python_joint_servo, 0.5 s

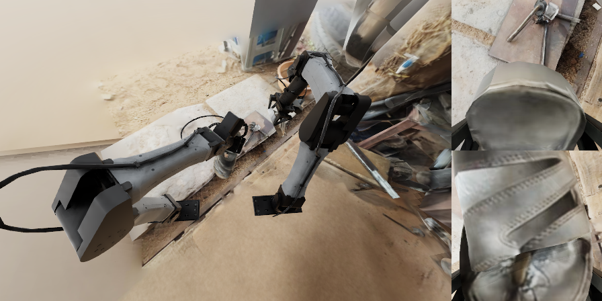R joints -9 126 118 -89 -13 78, 397 -247 223, -9 24 -97, -100 -5 8, 95. L joints -45 87 55 -23 -7 -15, 282 -36 206, 48 -33 -82, -49 -87 6, 81. Camera 11 23 714, 39 -5 -92, -6 -100 3
right.servo_j([-0.155, 2.203, 2.056, -1.555, -0.227, 1.368])
right.gripper.move(0.095)
left.servo_j([-0.793, 1.521, 0.954, -0.394, -0.114, -0.264])
left.gripper.move(0.081)

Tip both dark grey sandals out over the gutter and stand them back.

right.servo_j([-0.327, 2.227, 2.153, -1.562, -0.523, 1.542])
right.gripper.move(0.054)
left.servo_j([-0.969, 1.426, 0.736, 0.055, -0.230, -0.185])
left.gripper.move(0.040)
